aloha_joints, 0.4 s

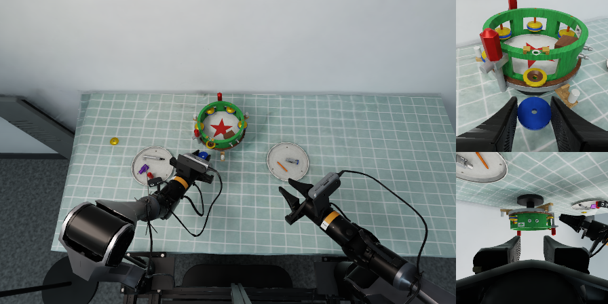R joints 38 57 -12 -3 -18 3, 222 -111 169, 69 60 -40, -65 76 1, 30. L joints -25 97 -20 4 -49 -5, 339 139 90, 81 -39 -43, -43 -90 1, 34. Camera 36 50 851, 39 1 -92, 2 -100 0
[-0.442, 1.701, -0.348, 0.064, -0.848, -0.093, 0.34, 0.662, 0.992, -0.205, -0.051, -0.307, 0.048, 0.30]

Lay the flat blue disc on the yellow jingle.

[-0.438, 1.727, -0.397, 0.078, -0.862, -0.090, 0.00, 0.662, 0.992, -0.205, -0.051, -0.307, 0.048, 0.31]
